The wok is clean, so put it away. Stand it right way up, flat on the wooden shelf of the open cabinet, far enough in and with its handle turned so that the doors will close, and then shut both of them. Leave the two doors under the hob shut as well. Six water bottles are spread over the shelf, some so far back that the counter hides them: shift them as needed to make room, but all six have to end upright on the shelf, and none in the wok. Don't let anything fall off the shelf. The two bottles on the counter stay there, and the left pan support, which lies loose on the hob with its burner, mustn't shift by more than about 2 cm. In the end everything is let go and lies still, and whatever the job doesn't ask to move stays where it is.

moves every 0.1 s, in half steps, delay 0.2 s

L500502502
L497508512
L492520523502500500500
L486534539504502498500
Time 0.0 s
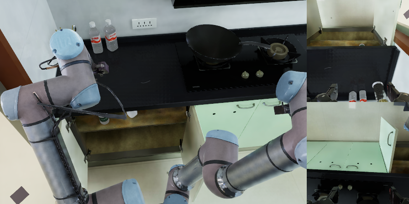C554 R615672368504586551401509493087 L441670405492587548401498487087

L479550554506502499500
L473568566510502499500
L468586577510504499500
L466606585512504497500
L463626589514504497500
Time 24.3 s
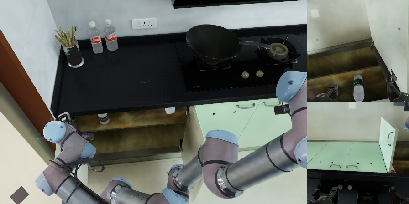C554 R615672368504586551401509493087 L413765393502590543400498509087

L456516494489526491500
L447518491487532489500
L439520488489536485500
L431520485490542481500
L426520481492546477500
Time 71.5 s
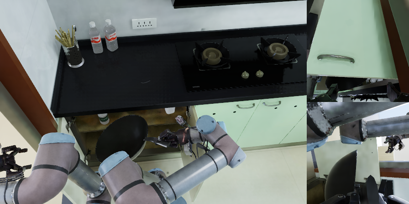C554 R502766386409542506459409509016 L358773369578547542452500588087

R462522520497524494490
R460522522497524492490
R460520522497526492490
R466518519497522494490
R466516521497524494490
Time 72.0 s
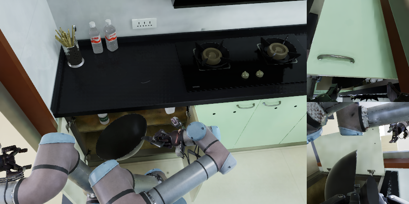C554 R496769389412546516456411516016 L358773369578547542452500588087

R466514521497524494490
R464514523497526492490
R463514525497526492490
R461512526497528492490
R461510526497530494490
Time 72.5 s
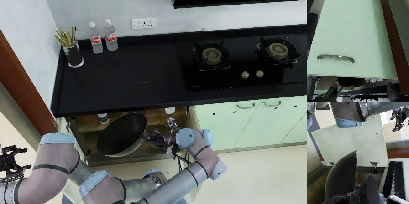C554 R491772393417550526455413523016 L358773369578547542452500588087

R461508528497532494490
R465504525497528494490
R467502525497530494490
R467498527497530494490
R467496527496532496490
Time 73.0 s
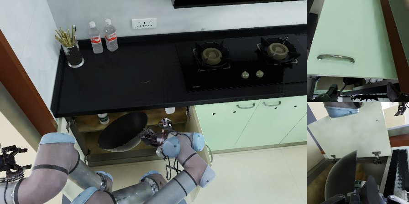C554 R485774396424554536456416532016 L358773369578547542452500588087

R472496523498528496490
R474494522498528498490
R476492522498526498490
R478490522498526498490
R478490522500524498490
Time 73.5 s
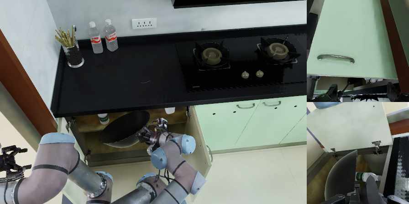C554 R481774400432557546459418540016 L358773369578547542452500588087

R482490518500522498490
R482488516500520498490
R485488515500520498490
R486490515500518498490
R487490513500518500490
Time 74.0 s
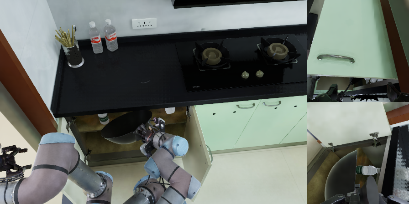C554 R478774403439558553463419546016 L358773369578547542452500588087

R489490513502516500490
R489490511502516500490
R491492511502514500490
R491492509500512500490
R493492507500510500490
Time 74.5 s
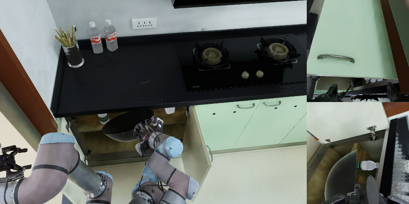C554 R477773405444559558467420550016 L358773369578547542452500588087

R493494507500510500490
R493494507502510500490
R495494508502510500490
R495494508502510500490
R495494508502510500490
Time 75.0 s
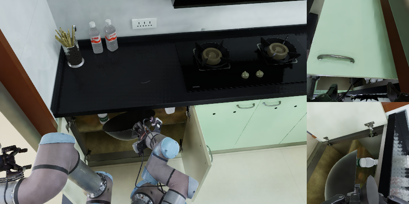C554 R476772406448559562470420552016 L358773369578547542452500588087

R495496508502510500490
R495496508502510498490
R495496508500510498490
R495494508500510500490
R493494507500510500490
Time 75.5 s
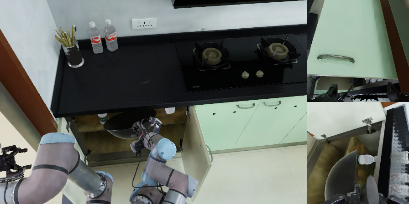C554 R475772407451559564473419553016 L358773369578547542452500588087

R495494508502508500490
R495494506502506500490
R498494504
R498496502
R498496502
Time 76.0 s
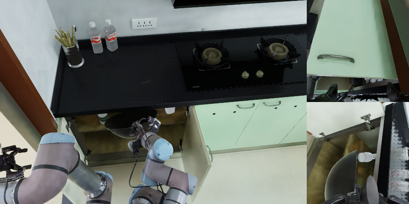C554 R474772408454559566475420554016 L358773369578547542452500588087

R500496502
R500496502
hold
hold
hold
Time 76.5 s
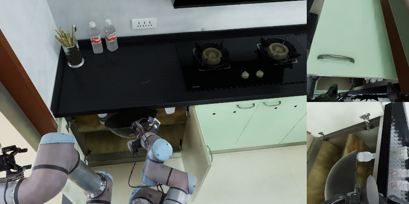C554 R474772408455559567476419554016 L358773369578547542452500588087

hold
R495500510502514500490
R490504519504528500490
R483510526508536503490
R479516532510540505490
R477518534514540505490
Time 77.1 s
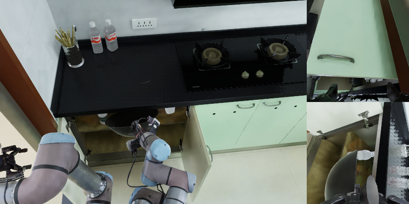C554 R474772409458558569478419554016 L358773369578547542452500588087

R477522534516536506490
R477524532516530506490
R477526530518526504490
R477528528516524504490
R482526522514520503490
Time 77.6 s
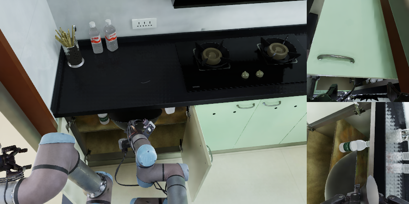C554 R471774415471553580490415552016 L358773369578547542452500588087

R484528523514516503490
R484530523514514501490
R484532523516512502490
R484534525516512502490
R484534525516510502490
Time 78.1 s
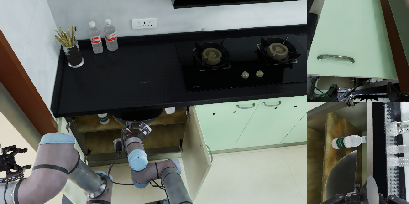C554 R467779419478546586496412546016 L358773369578547542452500588087

R484536525516510502490
R486530519514508501490
R488530519514508501490
R488530521514506499490
R488532525514506499490
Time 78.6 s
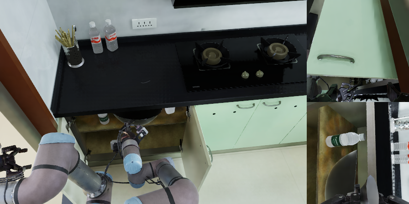C554 R465783423482539590499408539016 L358773369578547542452500588087

R487532527516506500490
R487532529516506500490
R487532529518506500490
R487532527516504500490
R489530529516504500490
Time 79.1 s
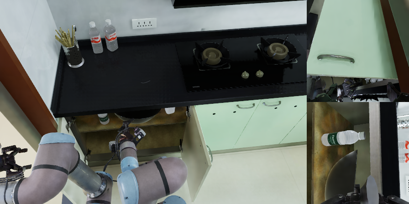C554 R463788426485532594500405532016 L358773369578547542452500588087

R489530531516504500490
R489530533516504500490
R491530535516502500490
R491530535516502500490
R491530535516502500490
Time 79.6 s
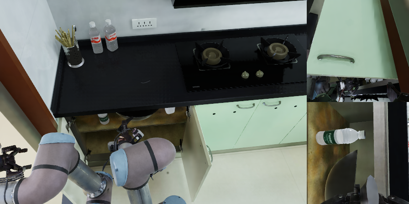C554 R460793431487524596500403524016 L358773369578547542452500588087

R491528533516502500490
R491528535516504500490
R491526535516504500490
R492526537516504500490
R492526537514502499490
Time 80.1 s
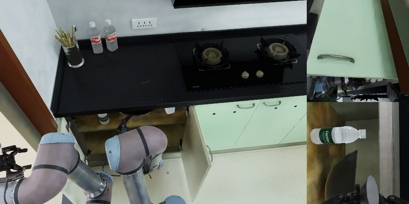C554 R459798436488516598500401516016 L358773369578547542452500588087

R492526537514502499490
R494526540514502499490
R494526540514504499490
R496526540514504499490
R498526540514504499490
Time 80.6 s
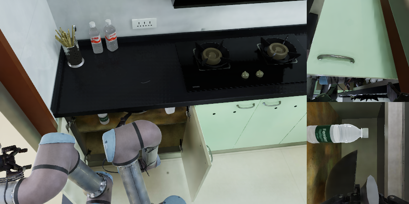C554 R457802442489509599500400509016 L358773369578547542452500588087

R498526540512504499490
R498526540512506499490
R498526540512506499490
R498526542512506499490
R498526540512506499490
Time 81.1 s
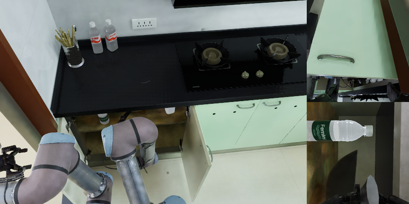C554 R456806448490502600500400502016 L358773369578547542452500588087

R498526540512506499490
R498526540510506497490
R498526540510508497490
R500526540510508499490
R500526540510508499490
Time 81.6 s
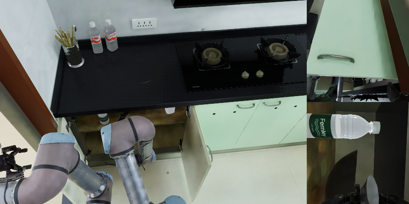C554 R455810454493496600499400496016 L358773369578547542452500588087

R498526538510508499490
R498526538510508499490
R498526536508510499490
R499524534508510499490
R499524530506510499490
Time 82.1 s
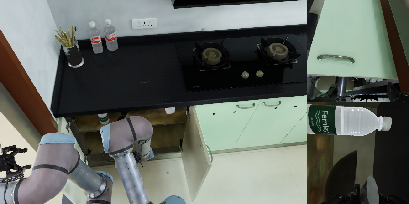C554 R455814460497491600498400491016 L358773369578547542452500588087

R499522528506508499490
R500520524506508501490
R500518522504508500490
R500516520504506500490
R500514518504506500490
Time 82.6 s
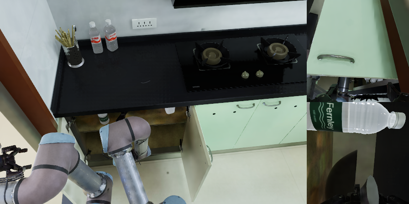C554 R455818465501487599497401487016 L358773369578547542452500588087

R500514516502506498490
R501512514
R501510514502504498490
R499508510
R499510508
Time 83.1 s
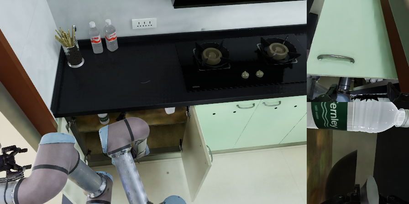C554 R455820468504485599496401486016 L358773369578547542452500588087

R500510504
R502510502
R502510500
R502508500
R502508500498502502490
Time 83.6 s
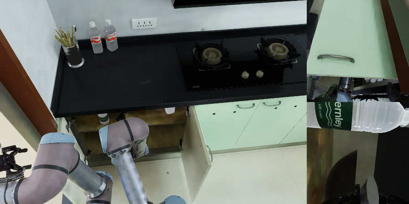C554 R454821469505485599496401485016 L358773369578547542452500588087

R502508500
R502508500
R500508500
R500508500
R500508500
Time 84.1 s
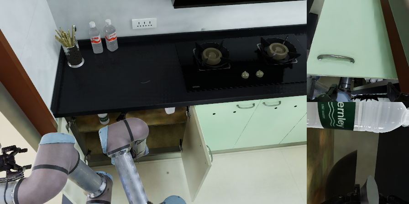C554 R455822469505485599496401486016 L358773369578547542452500588087

R500510500
R502510500
R502510500
R502510500492500501490
R502508500486500503490
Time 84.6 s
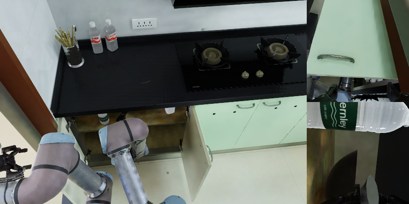C554 R454823469506485599496401486016 L358773369578547542452500588087

R502508502479500506490
R502504502475500506485
R502504502479500506540
R502504500486500503540
R502504500490500501540
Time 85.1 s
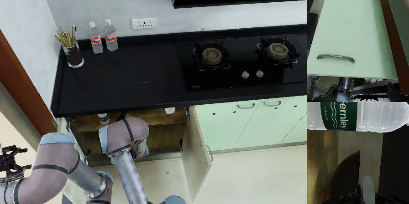C554 R454824469505492600499400492014 L358773369578547542452500588087

R502504500494500501540
R502502500496500500540
R502502500498500500540
R502502500498502500534
R502502500500502500534
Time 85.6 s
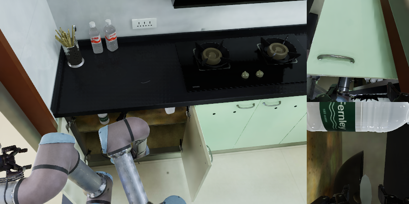C554 R454824469505497600500400497054 L358773369578547542452500588087

R502500500500502500528
R500500500500500500514
hold
hold
hold
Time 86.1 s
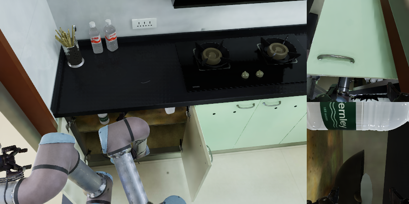C554 R455824469506498600500400498088 L358773369578547542452500588087

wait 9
R507500495498500498500
R518502480492496495500
R533504455483490490500
R552506425473484485500
R563508392464480482500
R570510360458476482500
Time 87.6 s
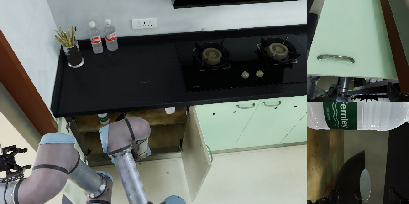C554 R456824467504500600498400500088 L358773369578547542452500588087

R568510338453474483500
R561508327453474487500
R548504336459476492500
R535502365466482495500
R521500408478488498500
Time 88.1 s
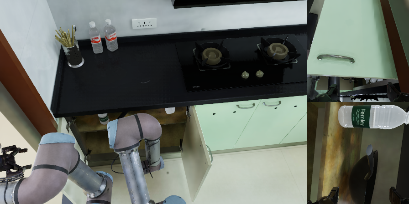C554 R466826447492522597488403521088 L358773369578547542452500588087

R514500443486494499500
R507500471492496499500
R504500484
R503502492
R502502496
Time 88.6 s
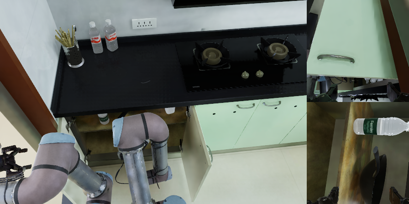C554 R469825433487533594485406531088 L358773369578547542452500588087

hold
hold
hold
hold
hold
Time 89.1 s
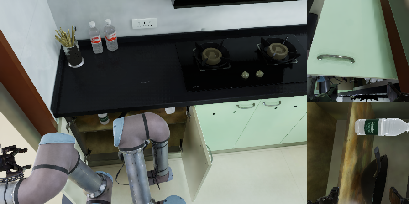C554 R469826433486534593484406532088 L358773369578547542452500588087

R498498502
R497496506500498496500
R497492510499496492500
R496488516497494488500
R496482520494490481500
R496476524492486477500
R495470526489484473500
R497464526487480469500
